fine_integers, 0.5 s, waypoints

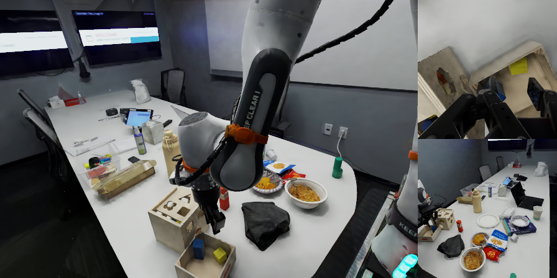R 395 244 126, -1 -5 -100, -98 22 0, 42. Camera 42 499 615, 71 -56 -43, -65 -76 -10
39463,24410,12599,19385,-24177,505,4177

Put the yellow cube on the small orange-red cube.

37139,26029,9612,22140,-21577,849,4160
